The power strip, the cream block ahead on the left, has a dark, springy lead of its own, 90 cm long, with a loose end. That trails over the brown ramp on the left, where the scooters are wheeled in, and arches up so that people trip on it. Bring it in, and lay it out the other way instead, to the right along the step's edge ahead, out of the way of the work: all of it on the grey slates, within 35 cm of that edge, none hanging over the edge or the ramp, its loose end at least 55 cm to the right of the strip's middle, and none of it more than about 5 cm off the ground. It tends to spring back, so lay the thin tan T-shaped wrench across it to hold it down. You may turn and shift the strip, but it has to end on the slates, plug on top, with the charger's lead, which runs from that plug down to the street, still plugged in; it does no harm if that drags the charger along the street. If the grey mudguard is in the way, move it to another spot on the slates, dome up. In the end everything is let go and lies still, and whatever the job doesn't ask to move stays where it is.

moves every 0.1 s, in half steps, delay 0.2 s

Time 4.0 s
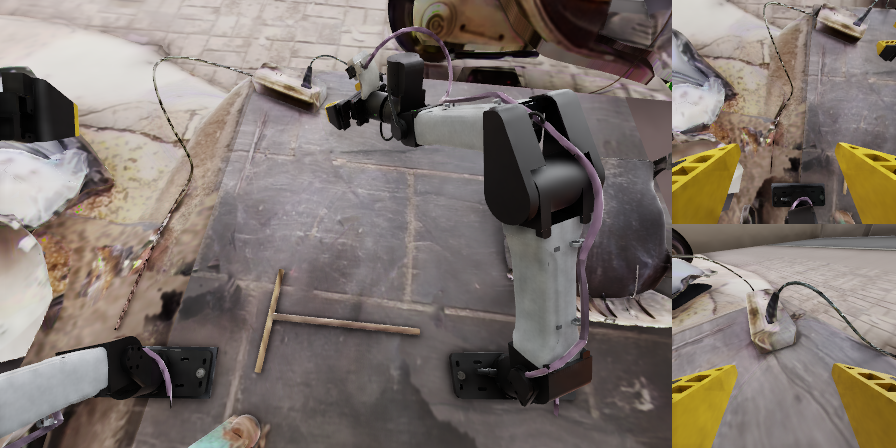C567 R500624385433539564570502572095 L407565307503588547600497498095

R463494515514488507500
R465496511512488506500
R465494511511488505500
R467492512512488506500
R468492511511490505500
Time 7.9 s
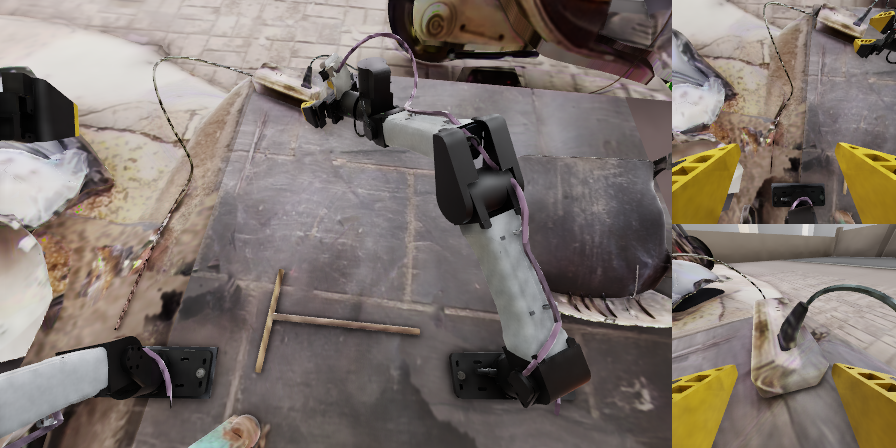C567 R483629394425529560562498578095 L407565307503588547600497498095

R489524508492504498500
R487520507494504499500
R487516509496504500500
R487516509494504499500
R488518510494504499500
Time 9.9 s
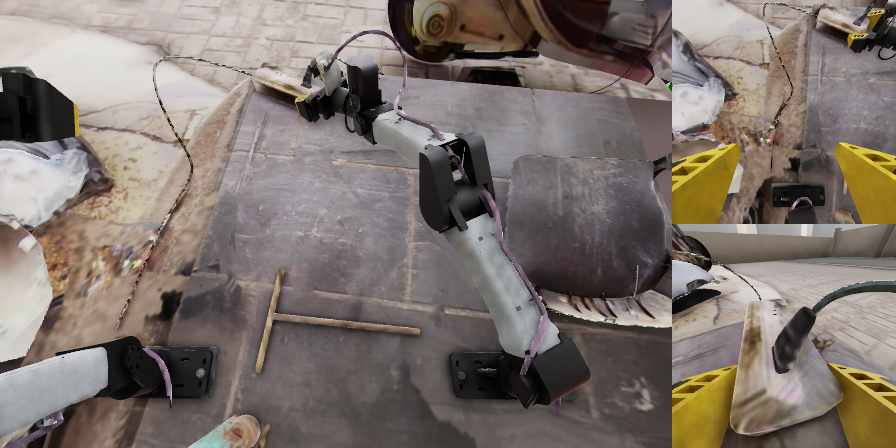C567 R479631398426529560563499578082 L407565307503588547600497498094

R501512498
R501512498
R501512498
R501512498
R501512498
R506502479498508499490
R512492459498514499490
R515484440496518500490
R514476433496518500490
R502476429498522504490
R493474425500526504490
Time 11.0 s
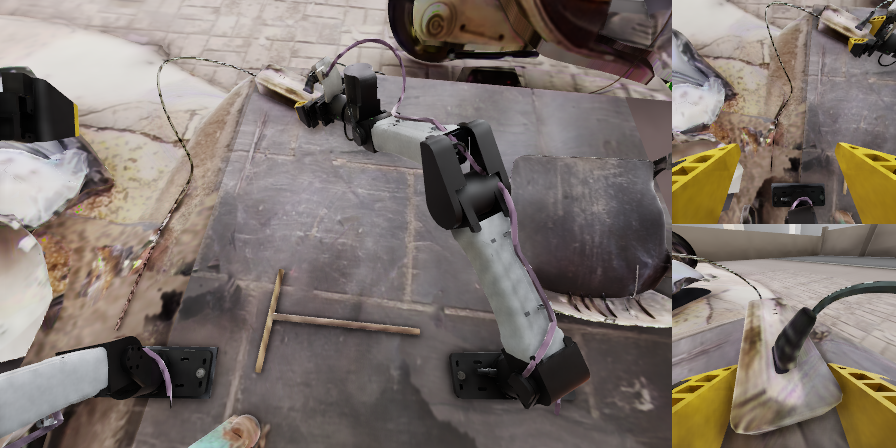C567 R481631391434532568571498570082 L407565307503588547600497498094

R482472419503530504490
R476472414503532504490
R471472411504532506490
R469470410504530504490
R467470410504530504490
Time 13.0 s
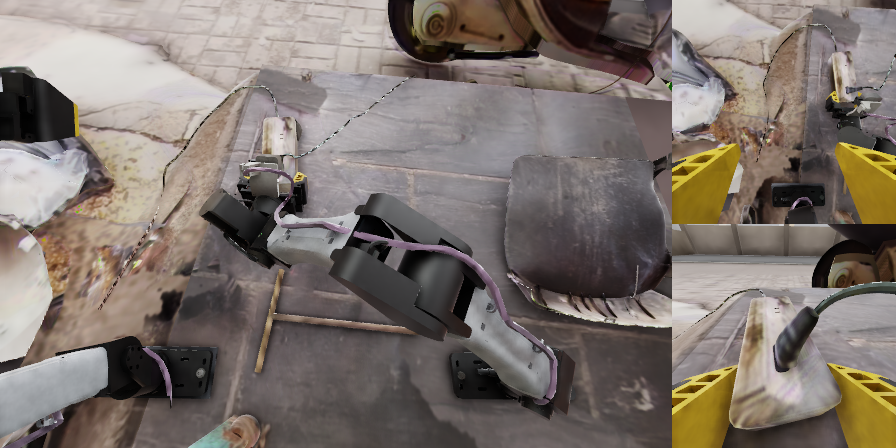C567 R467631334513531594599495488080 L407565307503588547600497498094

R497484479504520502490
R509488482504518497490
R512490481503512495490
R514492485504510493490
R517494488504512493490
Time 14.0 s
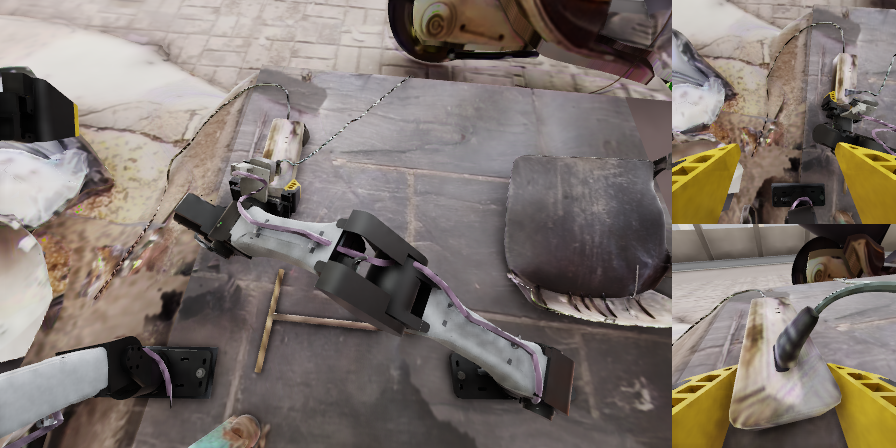C567 R466631334530531590595500468080 L407565307503588547600497498094

R514502494499502493490
R512502495499502493490
R512502495499502493490
R512502495497500492490
R508502497497500492490
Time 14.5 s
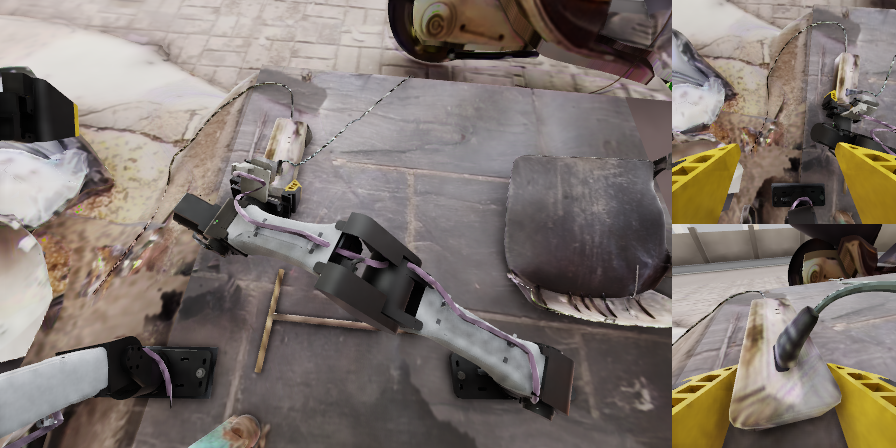C567 R467631334532530590594501466080 L407565307503588547600497498094

R506502496499500493490
R506502496499500493490
R505502498
hold
hold
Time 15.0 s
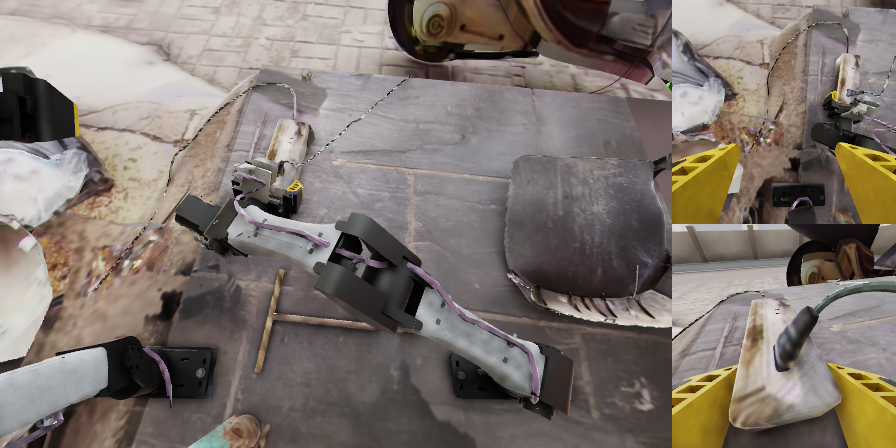C567 R468631334533530590594500466080 L407565307503588547600497498094

hold
R503500499499498497516 L493524514499500497493
R503500499499498497516 L485546526498498495493
R493484479496492498513 L480566539500498491489
R471450465497486510500 L476570548503498490492
R475420456491480513500 L476564555505500489489
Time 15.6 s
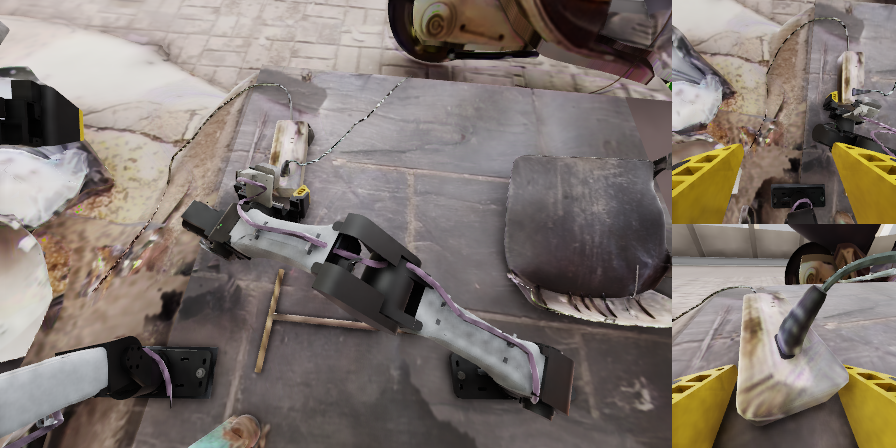C567 R470634332535528589594493466094 L406571308504590544600495500085

R481396454486474518500 L479560559507502490492
R484396478488480523500 L485540548508504493500
R491382500487482529500 L487536543508504493493
R497384505484480532500 L487534538508502493493
R513390500478476527500 L487542538506502492500
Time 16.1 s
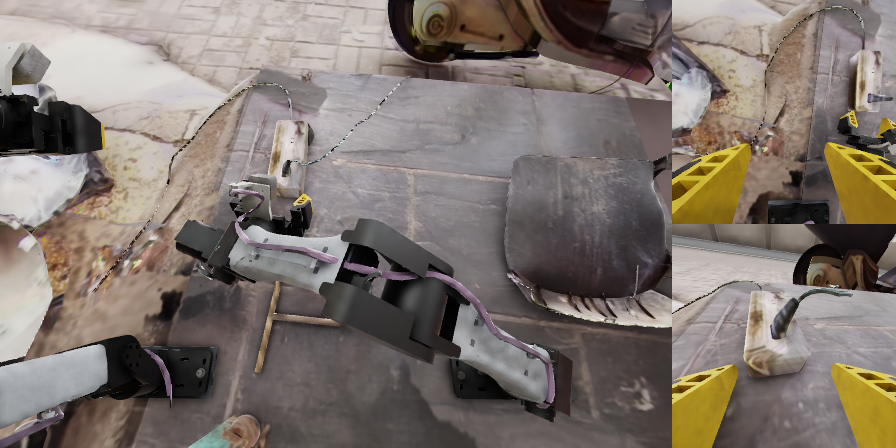C567 R470624322525534590597487478094 L402583315508590544600491502071

R524388510479478528500 L484554541503502490492
R529388517481478529500 L481560546503502490492
R521412520486482527500 L485548539504502493500
R529428523490484524500 L484550541505502491493
R536440527491486522500 L483554543505502491493
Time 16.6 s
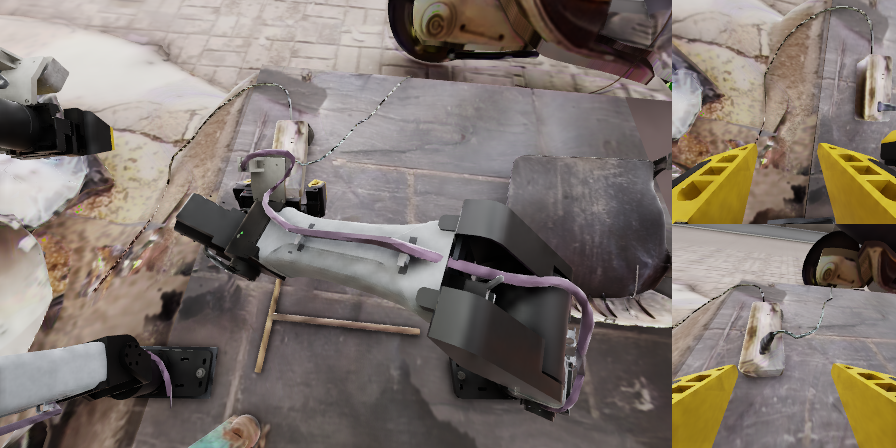C567 R480610320514548586599488491094 L398594321511590543599486503058

R554442532492486521494 L477566549505500489489
R557430538495488524494 L477576549504500488492
R554422539498488526494 L479574550504502488490
R549422536500486527500 L477568554505502489493
R550426534501484525500 L478568552506502488489
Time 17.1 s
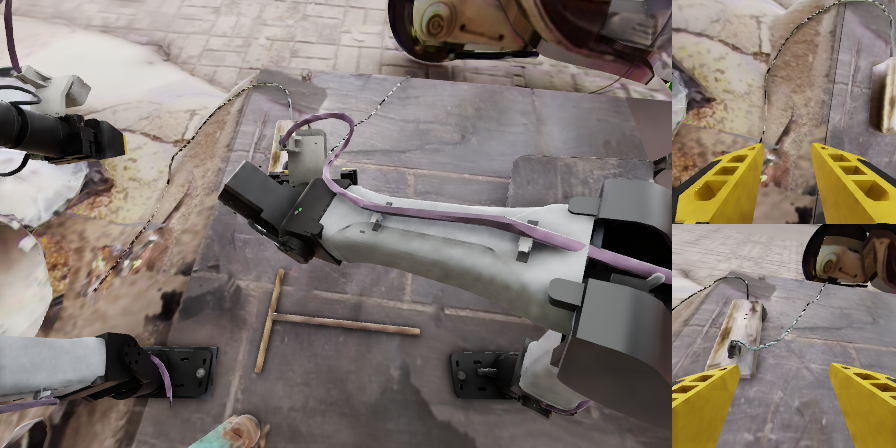C567 R494607323512556582599486495088 L394606328515590542598481505043

R552430535499484524500 L478568552506500488492
R553428536501484525494 L477568551506500488489
R552428535502484523494 L477568551505500489493
R553428533502482523494 L478568552505500489490
R551428532504482522500 L479562554507500490493
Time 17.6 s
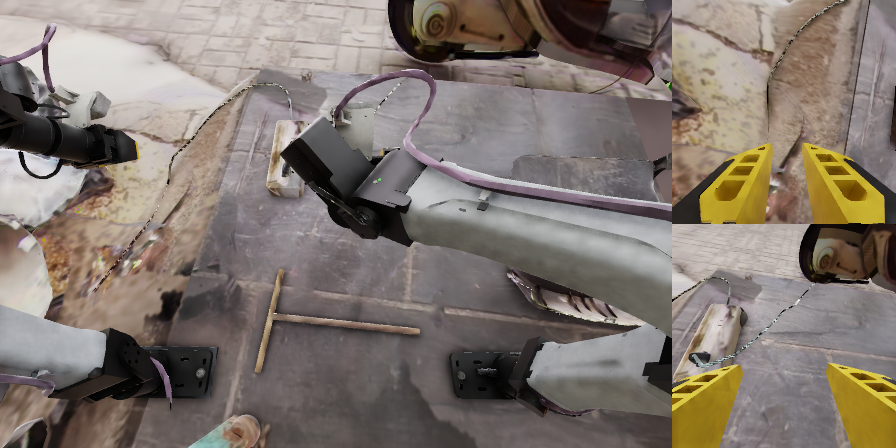C567 R511602326509561578599487499081 L390622336520589541597475507026

R553428533504482522500 L483560556511500492495
R552430531505480521500 L488560555512500495500
R554430532503480520494 L492564552511500496500
R555432528504480518494 L494568551508500497500
R556432526505478516494 L497544541508500497500
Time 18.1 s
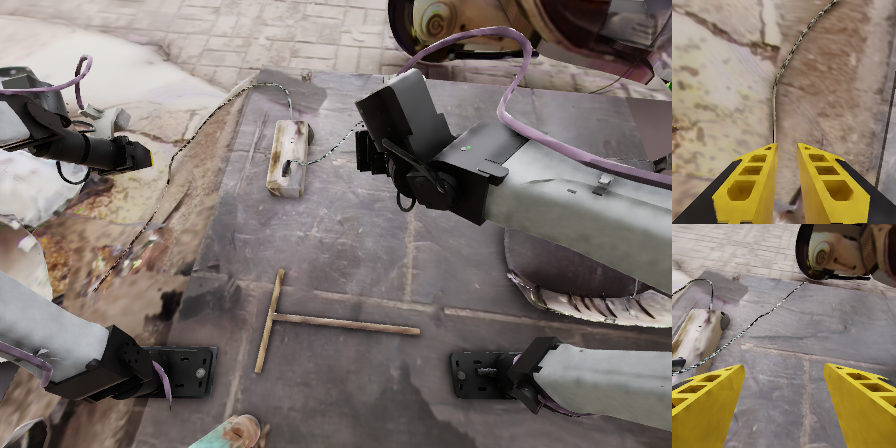C567 R527597331504566575599490503076 L388637342523588541596472507019

R557432524505478516500 L497518532508500497500
R557432524504478513500 L499496524508500497500
R555432524506478514500 L501492521508500497500
R554424527509476513495 L503494517506500496500
R552412531512476515495 L504496513504502496500
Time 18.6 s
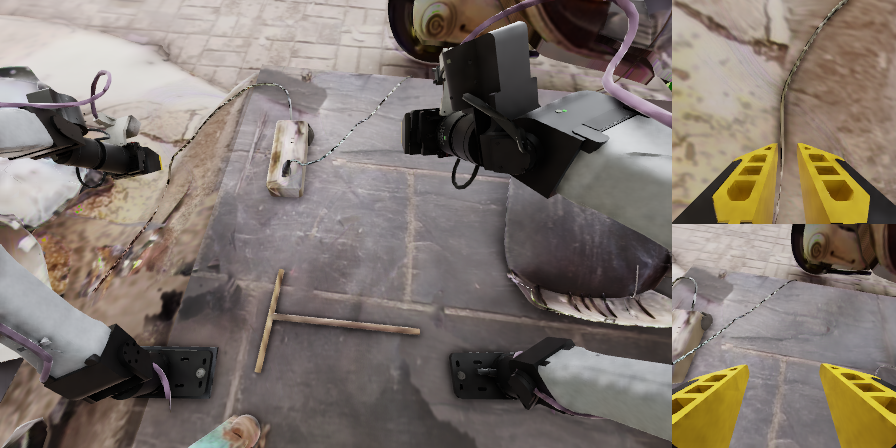C567 R544595334501573569599492507071 L386643346522588542596472507019

R553402533515476514495 L504498511
R554402532517476515500 L504500506
R556406531516476513495 L504506500
R556414531514474512500 L504506497
R549420532513474509495 L502504496
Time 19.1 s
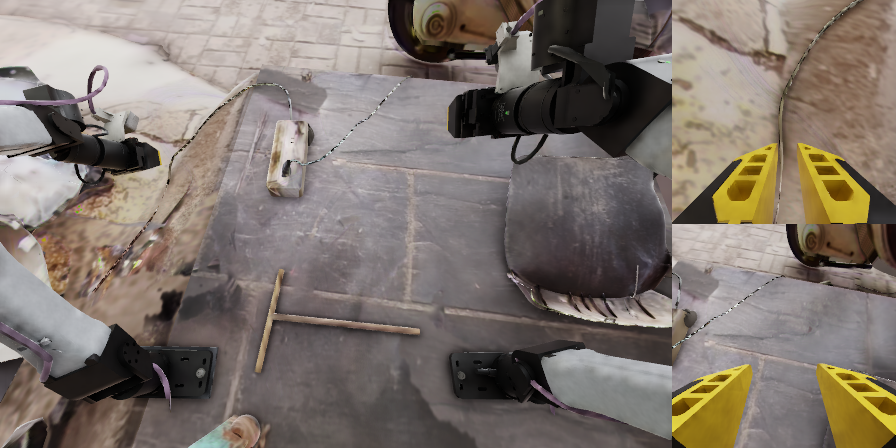C567 R561589338497576565599495511063 L386642348524586544595471506019

R539432529513476509500
R528440525513476509500
R512444520516480508500
R509440522518482509500
R509438522519484507500
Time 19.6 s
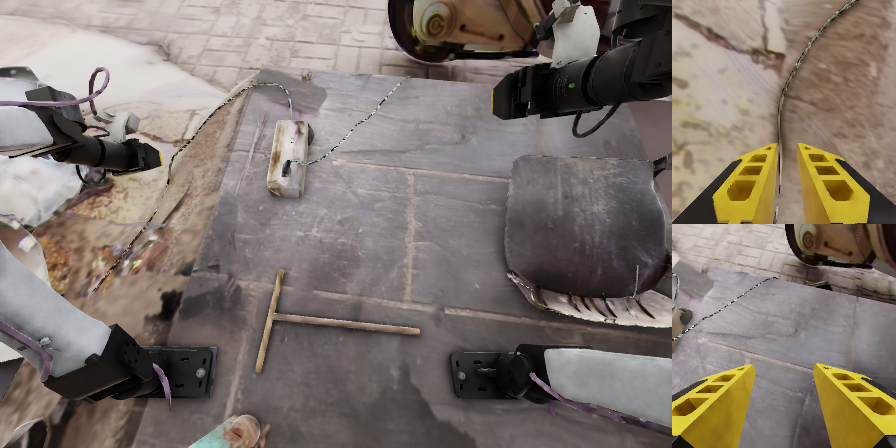C567 R572585340492579561599497516058 L387643348524586544595470506019

R513436527521486508500
R514438525521488506500
R511442523521488506500
R510442525521488506500
R512440526521488506500
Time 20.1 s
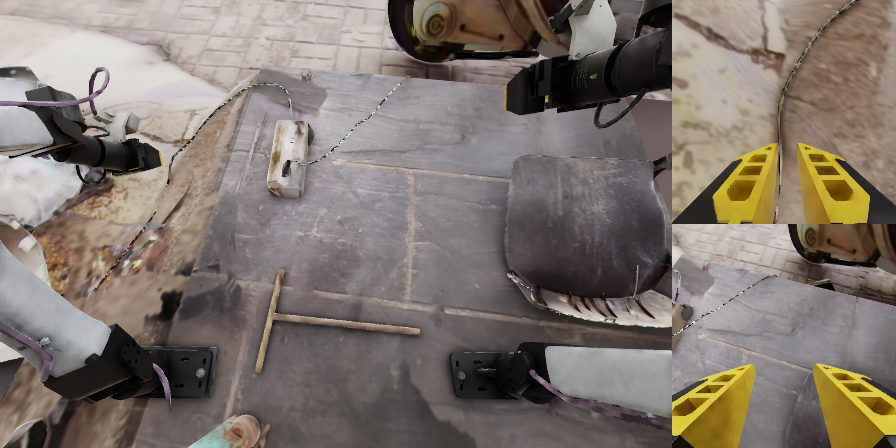C567 R576584341489580559598499520058 L387643348524586544595470506019

R512438526521488506500
R505440525524490505500
R498444521524490505500
R496446521524490505500
R496446521523492507500
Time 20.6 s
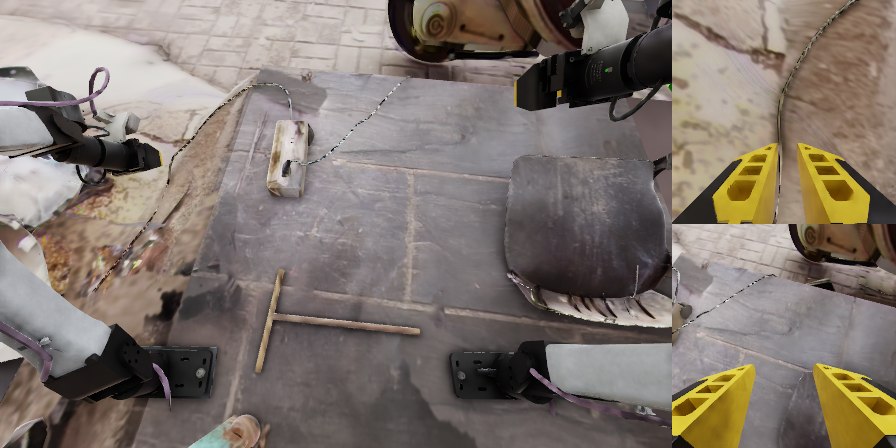C567 R578583341489581558598499521058 L387643347524586544595470506019

R496446521523492507500
R496446521524492505500
R496448521522494505500
R495454520521494504500
R495462513517496502500
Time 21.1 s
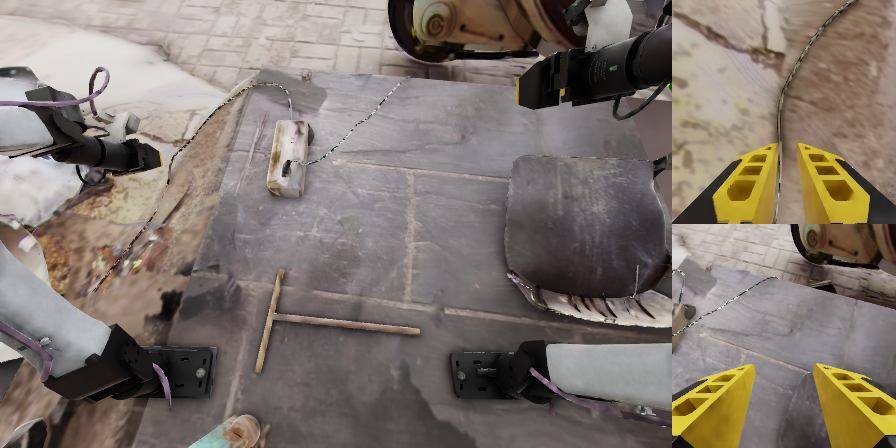C567 R578581342486579560597500523058 L387643347524586544595470506019

R499474506511498501500
R499484502507500499500
R500492500
hold
R501504498
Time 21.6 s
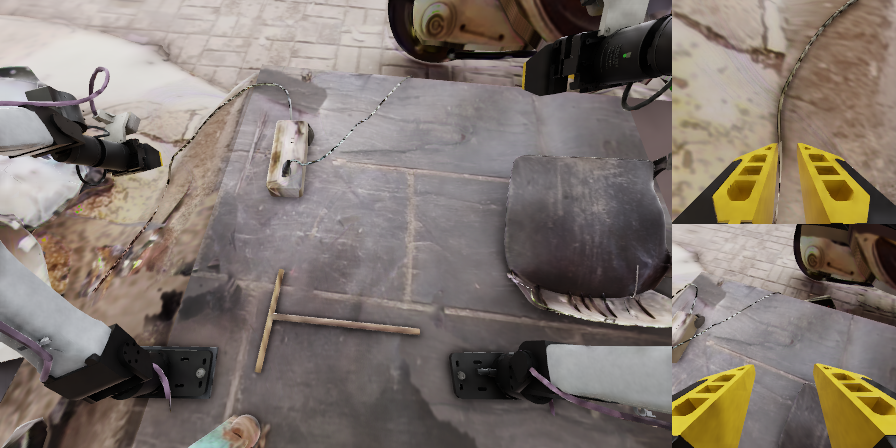C567 R577576344484573566597500525058 L387643347524586544595470506019

R501506498
R501506498
R501506498
R501506498
R501506498
R503506499
R503506499
R503506499
R501506498
R501506498
R501504498
R501504498
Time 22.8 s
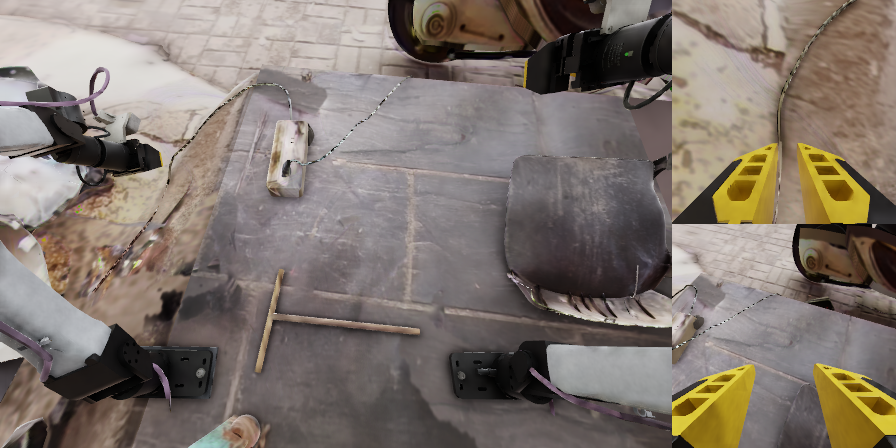C567 R577576344484573566597499524058 L387643347524587544595470506019

R499504497 L504520509
R499504497 L507538517
R499504497 L507538517
L507548517500502500500
L503542520
L500534522
L499532520
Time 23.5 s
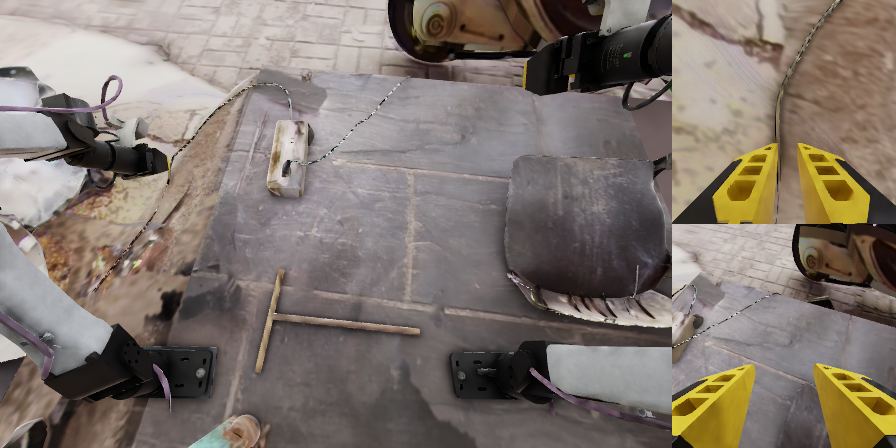C567 R577576344484574566597499524058 L388649348526587542595469505019

L499526520
L495522518
L497524514
L498524513
L499522511
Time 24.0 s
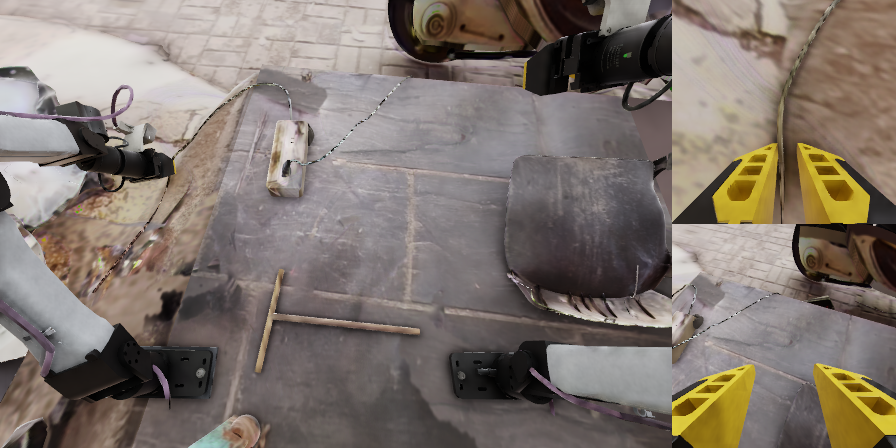C567 R577576344484574566597499524058 L388654349525587543595470505019

L500524509
L499526506
L500524504
L501522503498500499481
L503522499497500501481
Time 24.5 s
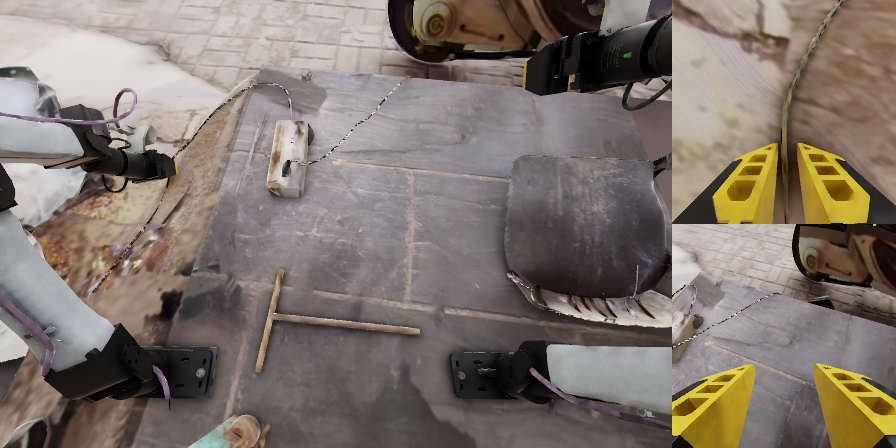C567 R577576344484574566597499524058 L388655351525586545595470504012

L503518499497500501495
L503518499
L503518499
L504518497
L504516496
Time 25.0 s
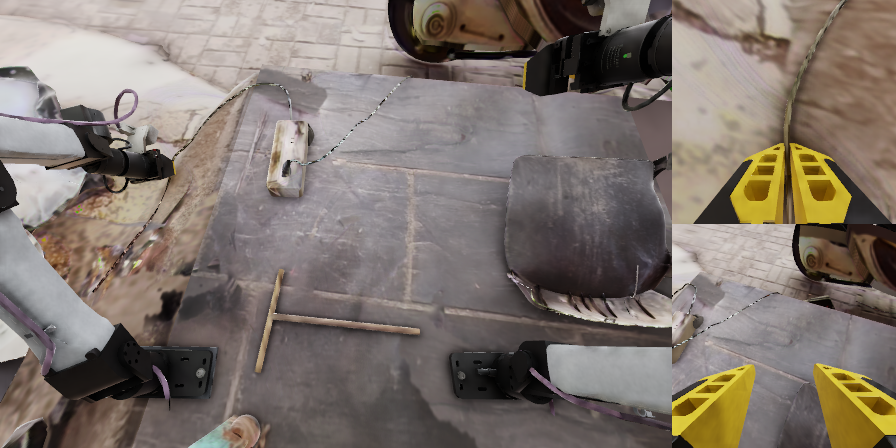C567 R577576344484574565597499524058 L388656351524586545596471504005

L505516494
L505516494
L506514492495500497496
L506514492495500497496
L507514490495500497496
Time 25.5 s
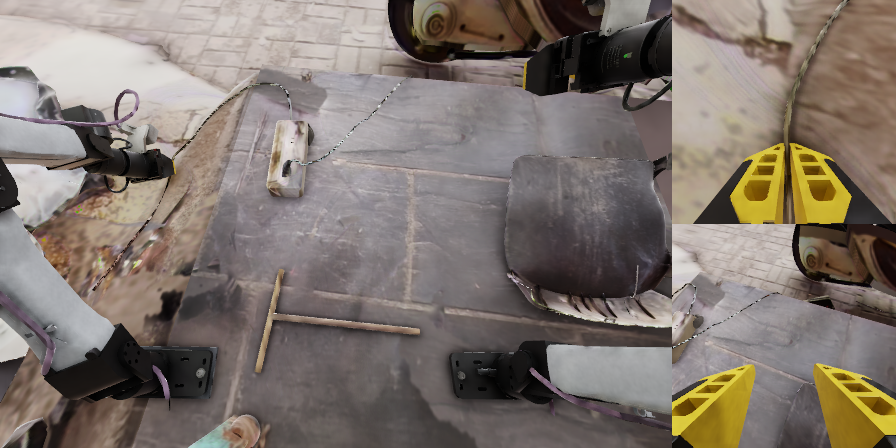C567 R577576344484574565597499524058 L387656352524585546596471504005

L507514490495500497496
L507512490493500496496
L507514490493500496496
L507512490493500496496
L508512488493500496496
L509512487493500496496
L506512488495500497496
L507480490495500497496
L507450490495500497496
L507440490495500497496
L506414492
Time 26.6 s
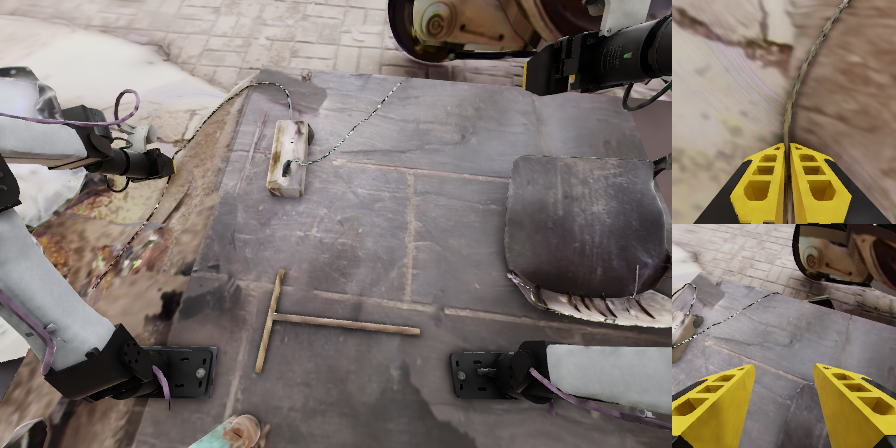C567 R577576344484574565597499524058 L387656352524586545596471504005

L504386500502502501496
L499384511507502504496
L494370526518508514496
L490362533525514522496
L493358537532524530496
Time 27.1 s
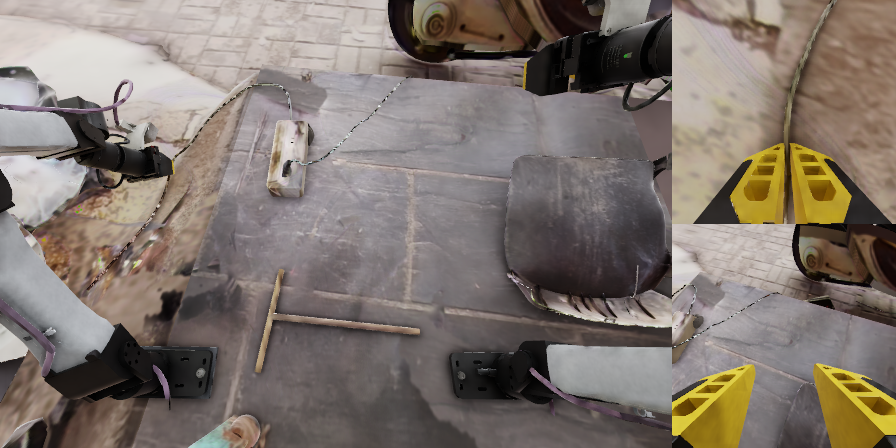C567 R577576344484574565597499524058 L391648348527589537595469505005

L495356540537532537496
L496358543542536541496
L497362541543538544496
L498364539543540544496
L497368537540540545496
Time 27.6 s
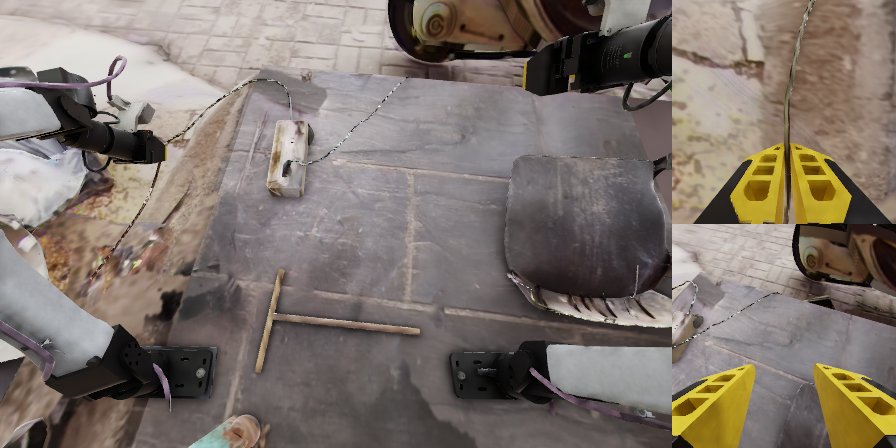C567 R577576344484574565597499524058 L394633351519588542598486484005

L499368533540540545496
L499366533543540544496
L504360531543540544496
L509356531545542543496
L523354530545542540496
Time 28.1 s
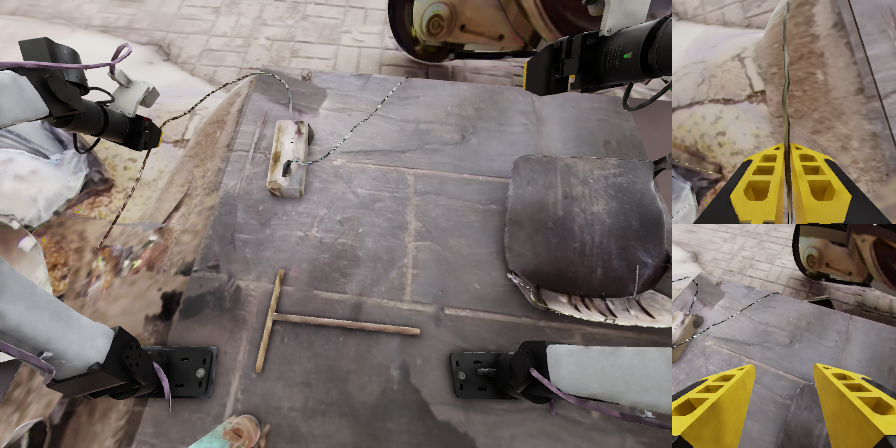C567 R577576344484574565597499524058 L396622354513586549592508462005

L532350525546542537496
L524370523541532530496
L529370519541530525496
L535370515541528525496
L540370514540528523496
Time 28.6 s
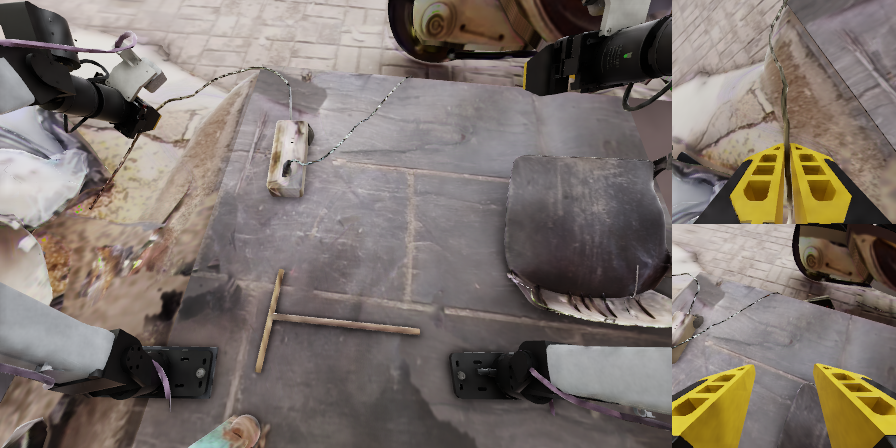C567 R577576344484574565597499524058 L404608356512581557577529444005

L550362512541530521496
L552362508542530519496
L555360506542530519496
L538374506537522514496
L539370506538522513496
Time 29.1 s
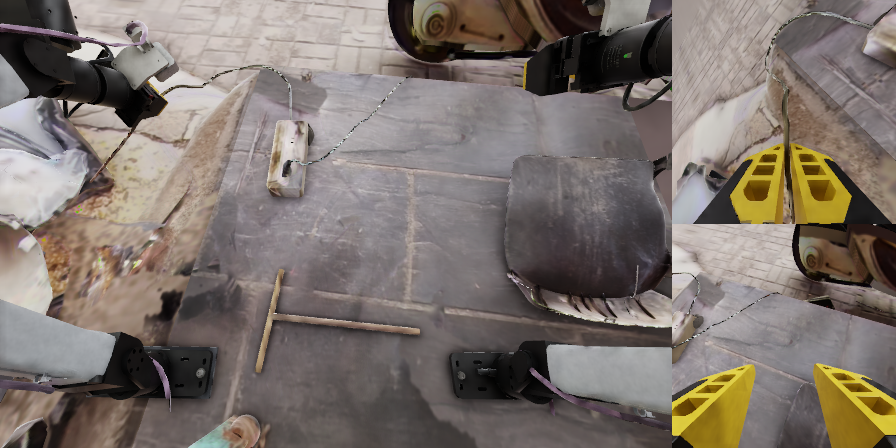C567 R577576344484574565597499524058 L414598357515576563564541435005

L542364506538524513496
L555352506542528515496
L542362506539522511496
L522378505537514507496
L524378501537516507496
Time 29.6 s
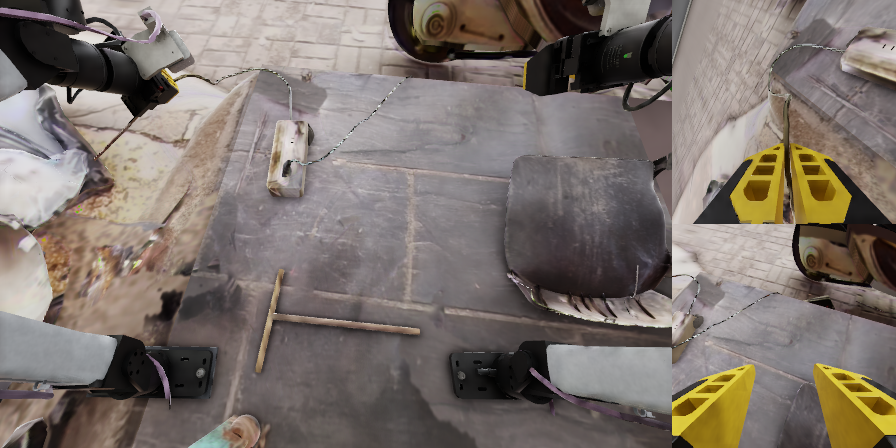C567 R577576344484574565597499524058 L425588357520572566551550430005

L543370499538522510496
L559350498544528511496
L546356498541522507496
L545358496543522508496
L549364491540524509496
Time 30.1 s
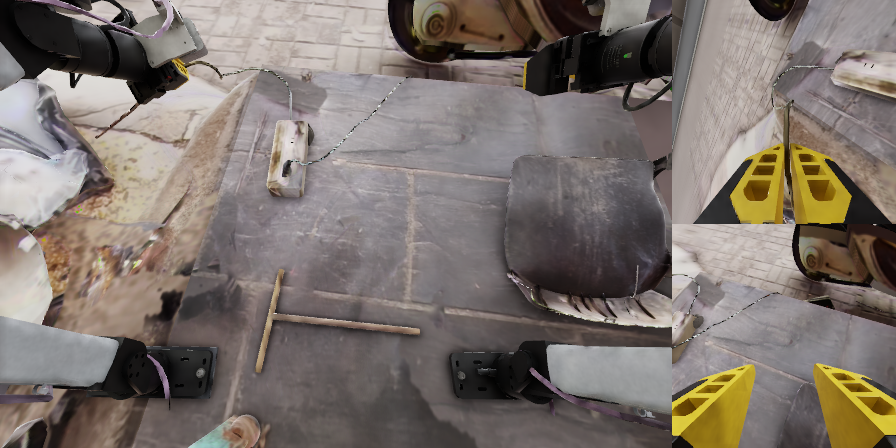C567 R577576344484574565597499524058 L434581357525569568539557428005

L554368491540526509496
L565364486543530508496
L567366482545532509496
L554374482541526507496
L562378480544530506496
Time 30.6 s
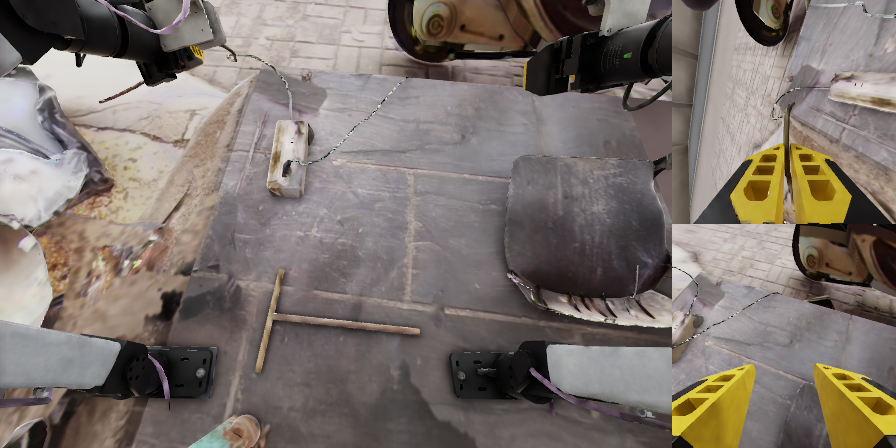C567 R577576344484574565597499524058 L447572356533564569522566428005

L567380478544532506496
L549388482541526503496
L556390481544528502496
L562394480547530501496
L574404473547534501496
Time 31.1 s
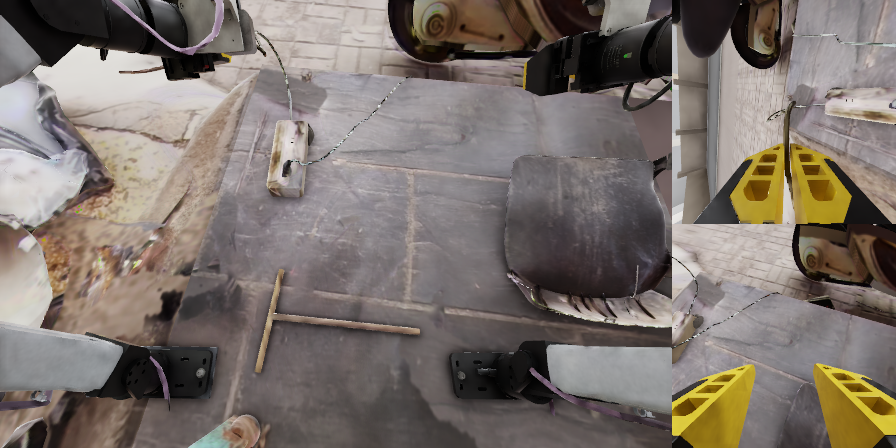C567 R577576344484574565597499524058 L458569353539562568507572431005

L584418466547536501496
L581432465542536501496
L576434469542536501496
L575430471545536500496
L577432472544536498496
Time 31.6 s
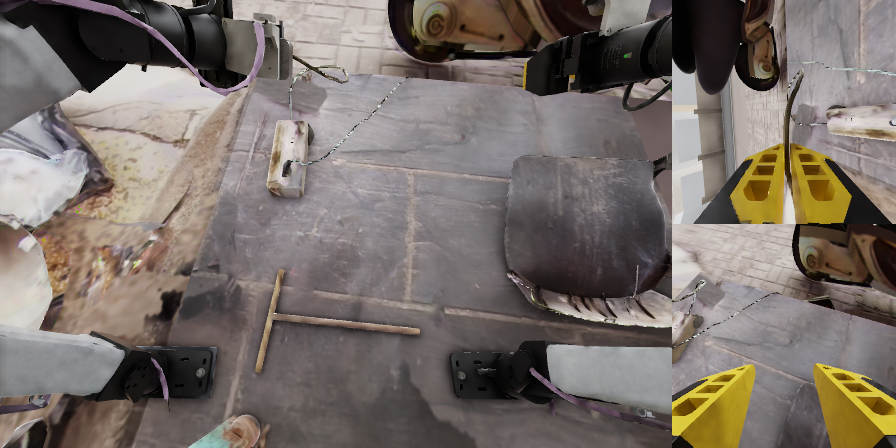C567 R577576344484574565597499524058 L475570348550558564488578439005

L580438471544536498496
L581440474542536497496
L582444476540536496496
L582452479539536498496
L582462479537536498496
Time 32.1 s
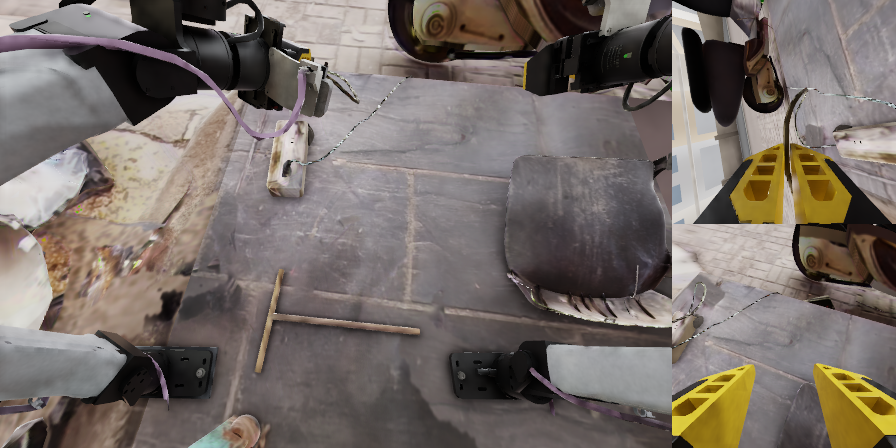C567 R577576344484574565597499524058 L493571341562552559470585456005

L581468478535536497496
L577470476533536497496
L573472476534534495496
R472498511500496500500 L567476478532534494496
R447496520 L564482479531532491496
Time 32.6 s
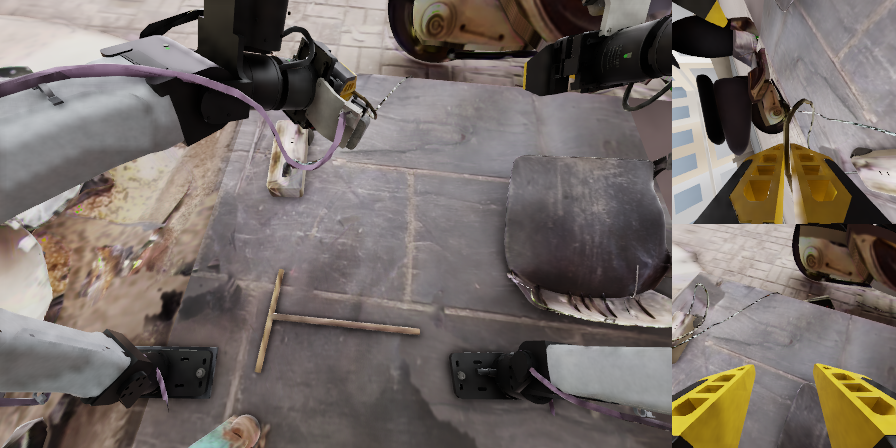C567 R577576344484574565597499524058 L507578336569552551458585469005

R426496527500494500500 L559488481530530490496
R418494537500494500500 L557494480529530488496
R425496543500496500500 L554498482528528485496
R428498544500498500500 L551500483527526482496
R429498543498498499500 L548504484527526482496
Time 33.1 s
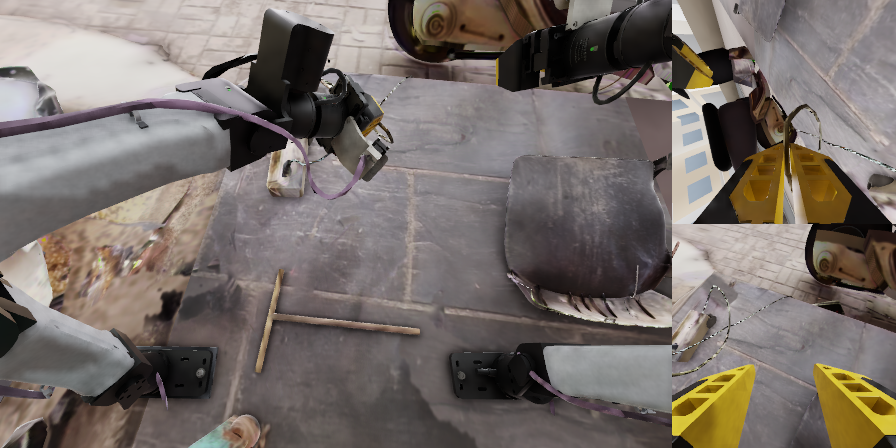C567 R562575347479574564595499532058 L518591331574552541450585483005

R426496543500498500500 L548504484525526481496
R452498532 L536476491523520480496
R457504528 L535472493523518480496
R461504528498502499500 L532468494524518479496
R453502530 L533474492522518480496
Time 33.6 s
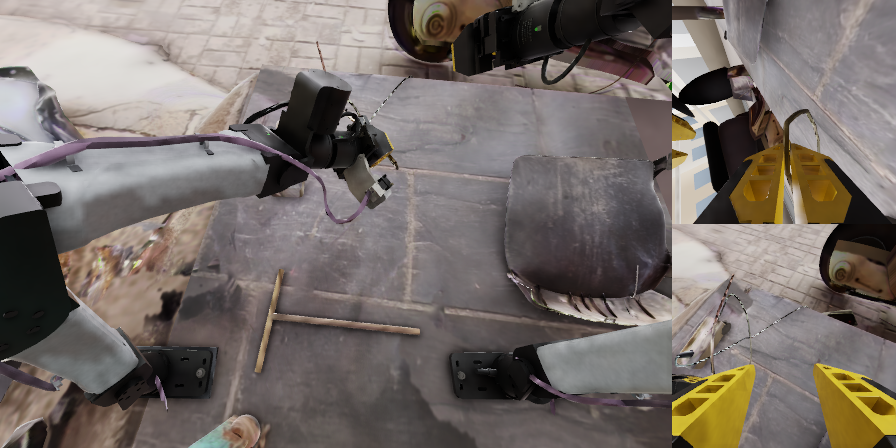C567 R550574352476573564593500536058 L523603328578551536448585490005

R466506523 L527472491518516482496
R472508520 L524466492517514484496
R477508520496502498500 L525458495518514482496
R476506521 L523460494516514481496
R477508520 L521466493515514483496
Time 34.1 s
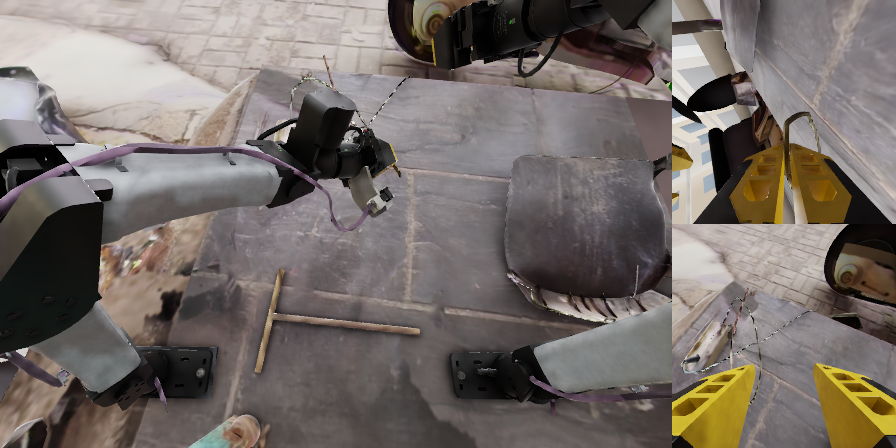C567 R543573355476573564593499536058 L526608327581548534450586496005

R478510516 L520466492514512485496
R478508516498500499500 L519462494514512485496
R478508516 L520462492513512484496
R479508519 L519462494513512484496
R483508516 L516460495512510486496
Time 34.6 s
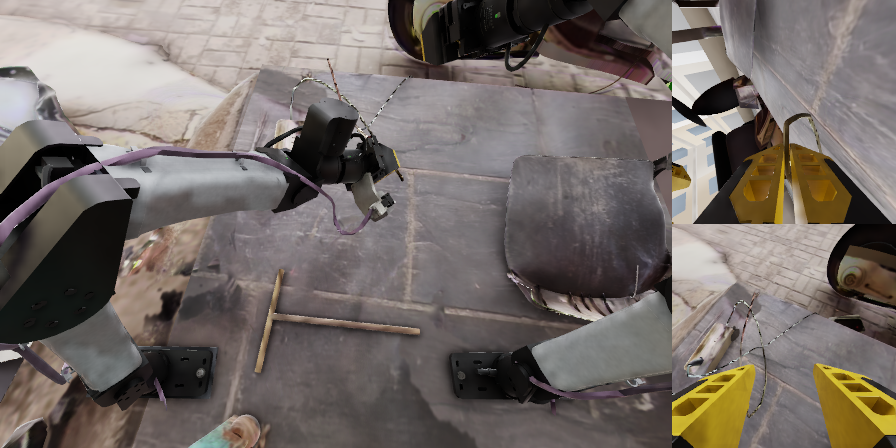C567 R539573356474573563592499538058 L528612326582547533450587499005

R488508514 L516454495512510486496
R494510512 L513450496512510486496
R496510512 L513448496512508486496
R495508513 L513450497512508486496
R495510513 L513448497512508486496
